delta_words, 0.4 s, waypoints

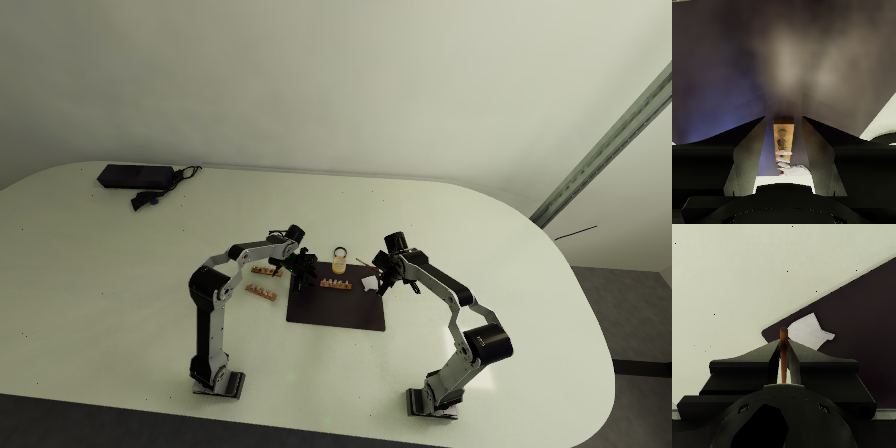R 192 815 436, -6 93 35, -60 25 -76, 6. L -56 875 447, 50 86 -4, 9 0 100, 31. Camera 905, 2 78 63, 100 -3 0

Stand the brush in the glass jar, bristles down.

R left 2 up 40 away 39 tipnear 1 ccw 19 tipright 15 close 6 L right 0 open 1
